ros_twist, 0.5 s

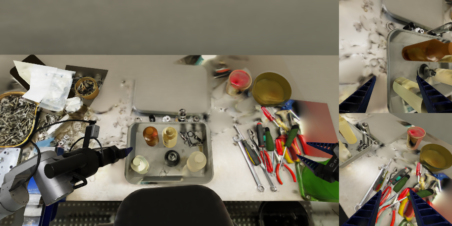R 238 -480 192, 61 47 -63, 64 -77 5, 57. L 303 143 109, 40 -45 -79, -6 -88 47, 82. Camera 145 -24 866, 36 -3 -93, -8 -100 0

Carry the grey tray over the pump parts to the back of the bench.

right_twist: {linear: {x: -0.023, y: 0.169, z: -0.165}, angular: {x: -0.51, y: -0.12, z: 1.06}}
right_gripper: {position: 0.056}
left_twist: {linear: {x: 0.000, y: 0.000, z: 0.000}, angular: {x: 0.00, y: 0.00, z: 0.00}}
left_gripper: {position: 0.082}
